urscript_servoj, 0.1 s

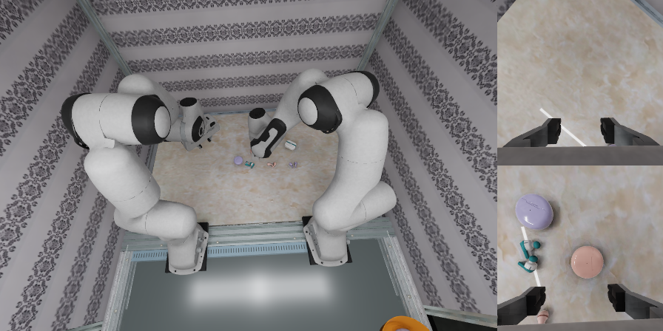R joints 15 27 14 -134 -24 160 17, 431 -45 56, 2 -2 -100, 97 -23 2, 70. L joints -13 10 3 -146 -1 156 -4, 448 234 122, 0 0 -100, 65 -76 0, 47. Camera -191 -2 981, 49 1 -87, -5 -100 -5
servoj([0.2588, 0.4769, 0.2445, -2.3400, -0.4122, 2.7876, 0.3052]) # right
rq_move(27) # right
servoj([-0.2185, 0.1792, 0.0530, -2.5541, -0.0251, 2.7296, -0.0615]) # left
rq_move(101) # left

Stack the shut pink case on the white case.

servoj([0.2441, 0.5493, 0.2694, -2.2521, -0.3800, 2.7556, 0.2718]) # right
rq_move(24) # right
rq_move(97) # left
